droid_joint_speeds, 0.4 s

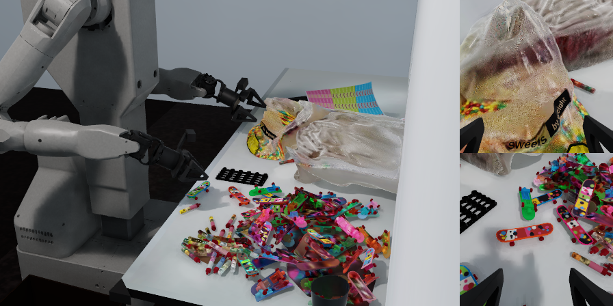R joints 33 -24 -3 124 -7 -26 23, 406 -226 116, 75 42 -50, 51 -86 6, 60. L joints -31 14 -2 -125 -6 26 -2, 448 243 146, 93 -1 -36, -13 -95 -29, 89. Camera 975 -1714 903, -28 87 -41, 95 31 0

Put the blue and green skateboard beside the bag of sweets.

[-0.06, -0.39, 0.10, -0.12, 0.01, 0.14, 0.42, 0.38, 0.00, 0.00, 0.00, 0.00, 0.00, 0.00, 0.00, 0.01]
